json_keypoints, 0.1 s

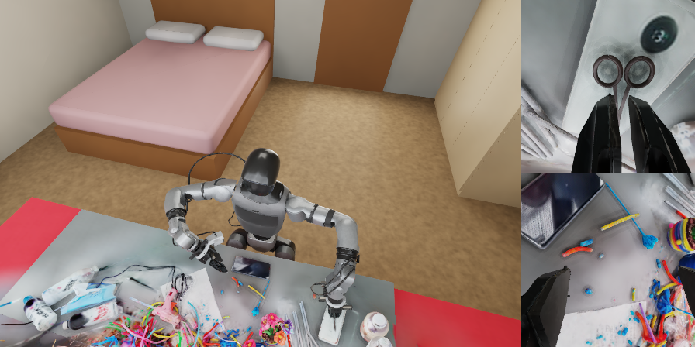R 209 -83 145, -1 71 -70, 66 53 53, 78. L 248 338 79, 18 16 -97, -22 97 12, 9. Camera 664 195 1141, -67 -20 -71, -28 96 0
{"right": {"points": [210.9, -168.3, 229.2, 177.1, -109.0, 118.9, 241.6, -56.3, 171.4]}, "left": {"points": [227.0, 318.8, 195.7, 244.7, 351.8, 80.7, 251.2, 323.4, 77.3]}}

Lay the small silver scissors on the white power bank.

{"right": {"points": [210.8, -168.2, 229.2, 176.5, -109.1, 118.6, 242.0, -55.8, 171.8]}, "left": {"points": [226.9, 318.7, 191.4, 245.8, 347.3, 75.9, 250.2, 328.0, 73.6]}}
